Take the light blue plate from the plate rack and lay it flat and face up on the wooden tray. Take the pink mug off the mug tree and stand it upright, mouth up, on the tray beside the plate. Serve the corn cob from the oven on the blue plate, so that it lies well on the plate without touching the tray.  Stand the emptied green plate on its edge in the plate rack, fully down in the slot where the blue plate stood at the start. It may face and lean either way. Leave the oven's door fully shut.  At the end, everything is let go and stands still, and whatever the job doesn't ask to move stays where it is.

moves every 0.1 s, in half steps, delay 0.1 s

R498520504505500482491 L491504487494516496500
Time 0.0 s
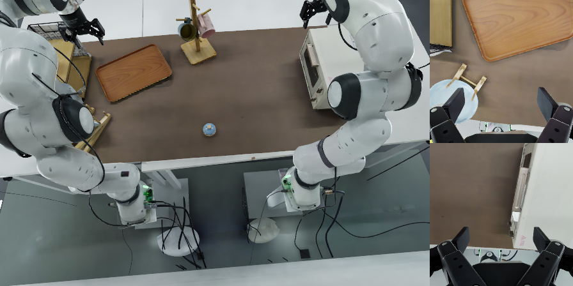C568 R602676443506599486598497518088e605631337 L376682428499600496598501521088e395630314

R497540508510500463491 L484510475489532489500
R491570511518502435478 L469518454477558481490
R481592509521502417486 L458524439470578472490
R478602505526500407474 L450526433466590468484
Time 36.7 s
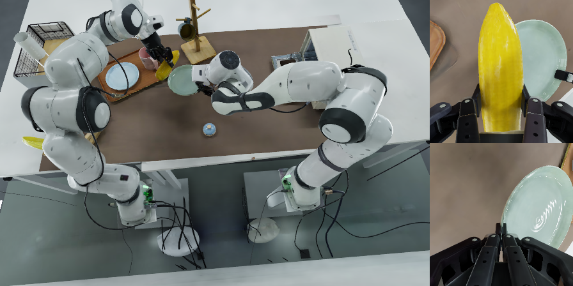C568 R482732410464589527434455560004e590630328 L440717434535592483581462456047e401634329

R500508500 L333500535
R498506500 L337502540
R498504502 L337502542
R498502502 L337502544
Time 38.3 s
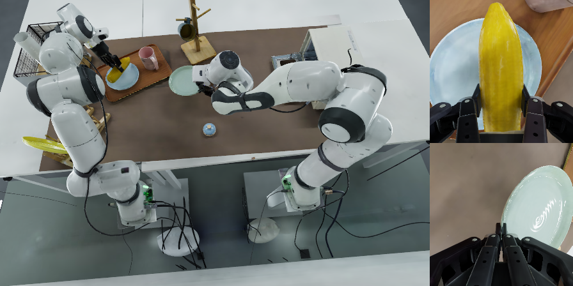C568 R482733410464590527434456560004e590631328 L373753454533592481582462456047e384654356

L507492488
L507480490
L507480490
L507480490
L505480488
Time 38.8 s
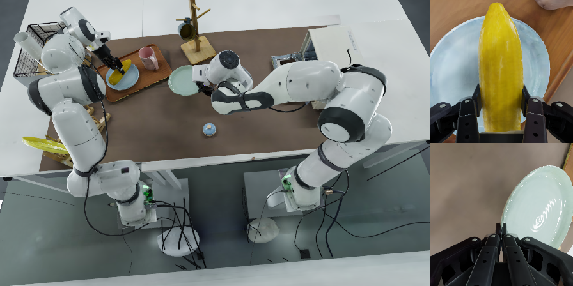C568 R482733410464590527434456560004e590631328 L373754454533593482581462456047e384654356

L503484486
L499490486
L497496490
L496500494
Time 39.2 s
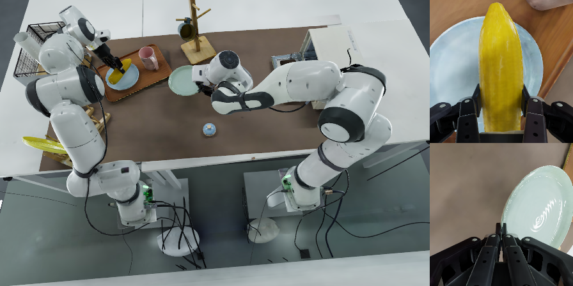C568 R482733410464590527434456560004e590631328 L374752452533593483581463455047e384652355

L496504500
L498504504
L500504504
L500502506
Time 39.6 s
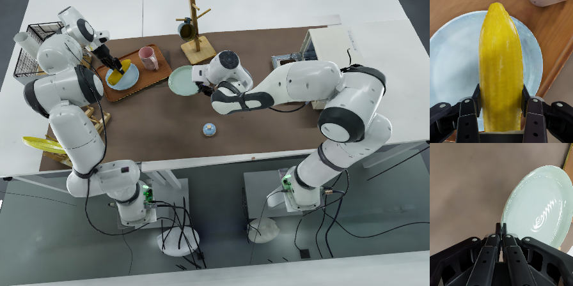C568 R482733410464590527434456560004e590631328 L374752452533593482582463456047e384652354

L500502506
L500502504
L500502504
L500502504
L500502506
L500520506
L500536506
L500544506
L500546502
L502532500
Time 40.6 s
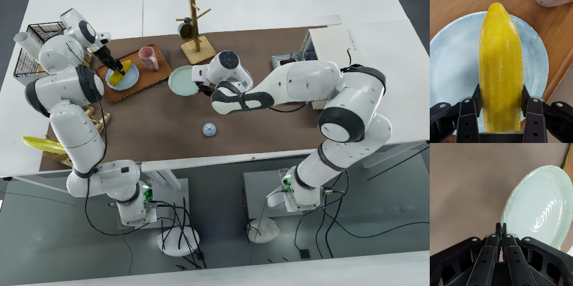C568 R482733410464590527434456560004e590631328 L373756453533593483582463456047e384653355

L502518498
L502508500500502498525
L502508500500502500525
L502508500500502500525
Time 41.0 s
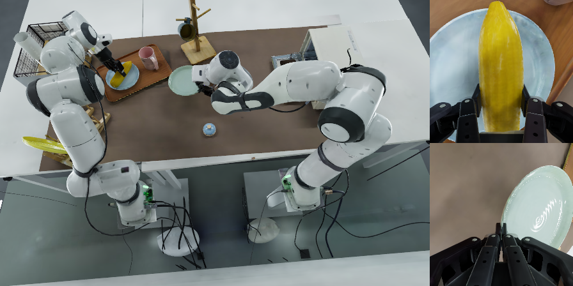C568 R482733410464590527434456560004e590631328 L373758452533593482582463456054e384654356

L500506500500502500518
L500476500500502500505
L500444500
L500392498
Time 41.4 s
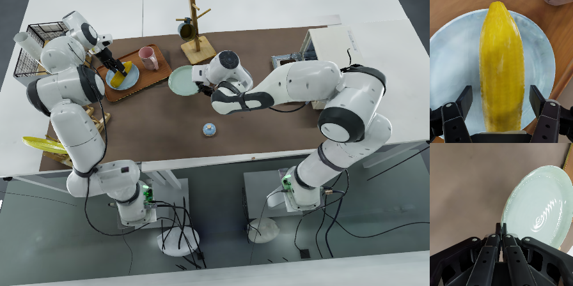C568 R482733410464590527434456560004e590631328 L373757453532593483582463456072e384653355

L502344494
L526322474498490498494
L547320457496478498494
L585360427494464494489
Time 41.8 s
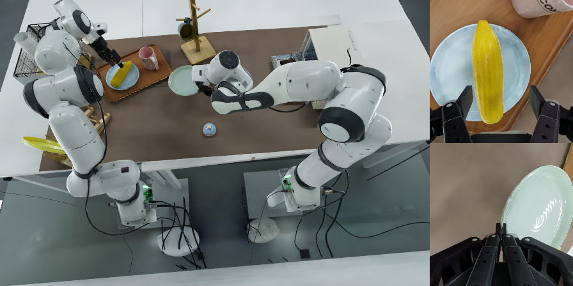C568 R482733410464590527434456560004e590631328 L375736453533593484583463458066e385648350

L620398405495452492494
L649436387493444488487
L660456376495440488492
L660462372495438488485
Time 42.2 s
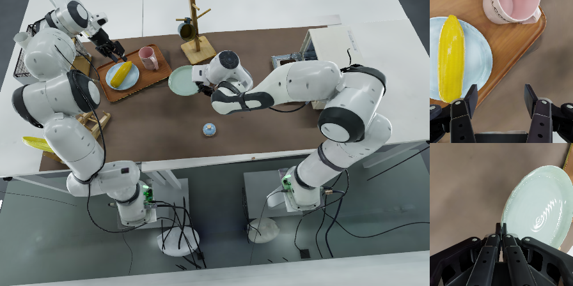C568 R482733410464590527434456560004e590631328 L393723444538592490590460482052e391638335

L657462368497436488493
L653460369499436488486
L649458369499436488493
L646466375499438488488
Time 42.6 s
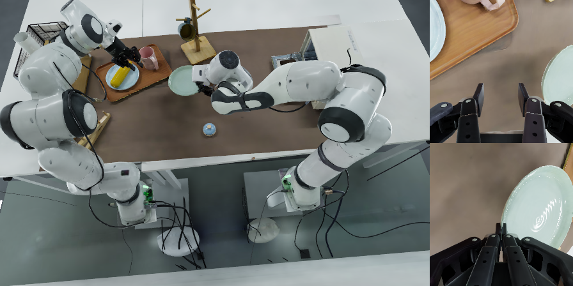C568 R482733410464590527434456560004e590631328 L416718429543590500590457511038e397630313

L642476381499440488495
L620510409501454490492
L598540438501466490500
L570562466501480492500
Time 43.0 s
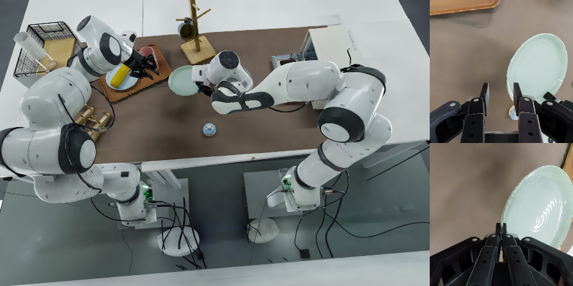C568 R482733410464590527434456560004e590631328 L436718416544589511583455532030e400628296

L553572487499488492500
L534548496498492494500
L524524502498494494500
L516506503499496492500
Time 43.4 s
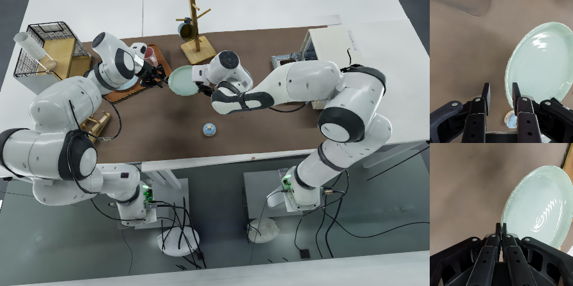C568 R482733410464590527434456560004e590631328 L441728414544589513582455535030e401629294

L514496503501496492500
L514492501501496492500
L510494501
L506496498
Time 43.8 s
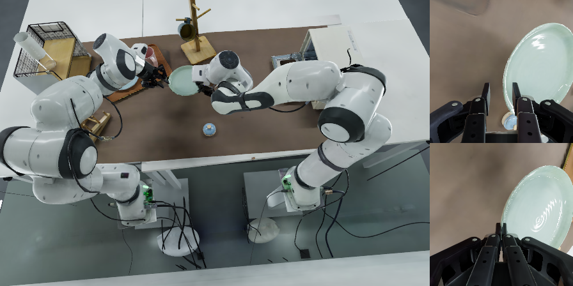C568 R482733410464590527434456560004e590631328 L443727415546588513580453537030e401629295

hold
hold
hold
hold
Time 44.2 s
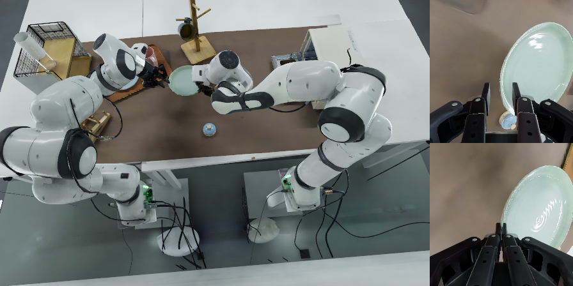C568 R482733410464590527434456560004e590631328 L443727415547587513579452537030e401628295

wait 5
L506510500
L512520501
L516528501
L520534503
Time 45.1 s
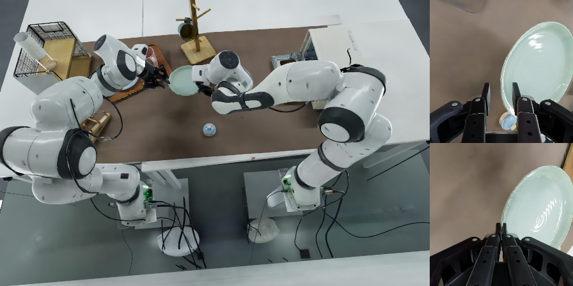C568 R482733410464590527434456560004e590631328 L444728414547587514579452537030e401628295

L520536507
L519538511
L515530511
L513522511
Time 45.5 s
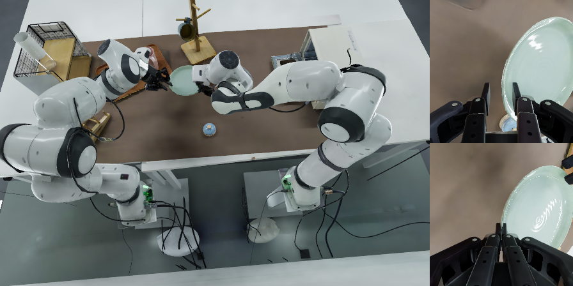C568 R482733410464590527434456560004e590631328 L446732414547587514579451537030e401628297

L509512509
L507508508
L507504508500502502470
L507504508500502502470
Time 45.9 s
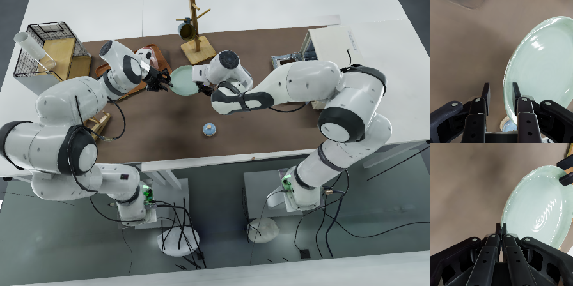C568 R482733410464590527434456560004e590631328 L446733414547587514579452537028e401628298

L507504508500502500472
L503504508500502500488
L497504508
L497504508
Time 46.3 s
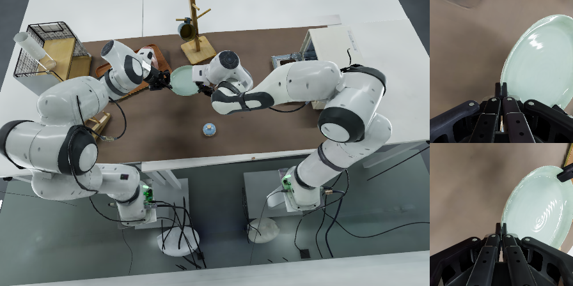C568 R482733410465590527434456561004e590631328 L447734415547587514580452536003e401628299

L496504506
L496504504
R498500496 L494504502
R496500496 L494502502
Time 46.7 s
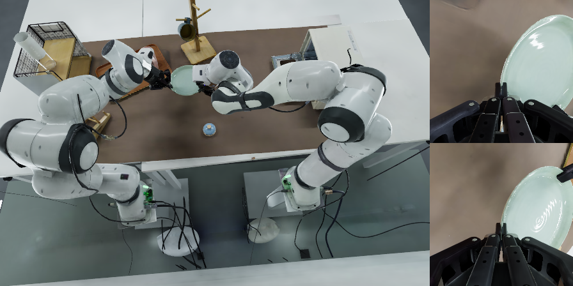C568 R482733410465590527434456561004e590631328 L448734416547587514580452536003e402628299

R496500496 L494502500
R496498496500498500524 L494502500
R498498496500498500524 L494502500
R498498498500498500524 L494502502
